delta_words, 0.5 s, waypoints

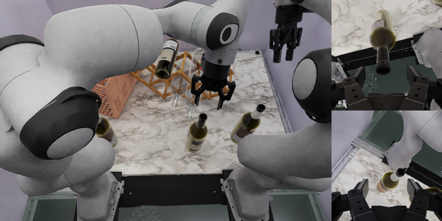R 396 517 500, 6 76 -65, -86 -29 -42, 60. L 149 607 374, -8 90 -43, 97 -2 -23, 63. Camera 935, 1 87 50, 100 -1 0

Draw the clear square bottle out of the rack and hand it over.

R open 1 L left 84 down 92 away 102 tipaway 26 ccw 4 tipright 22 open 22
